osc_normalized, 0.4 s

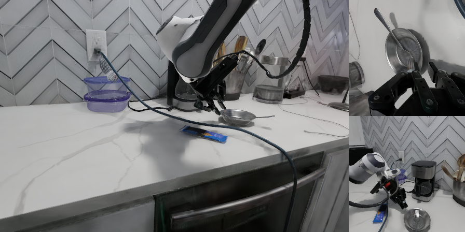R 561 -210 55, -8 -66 -75, 9 74 -66, 20. Camera 49 325 262, 79 -53 -32, -54 -84 6

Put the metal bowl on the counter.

[-0.011, -0.081, -0.094, 0.000, 0.000, 0.000, 0.51]
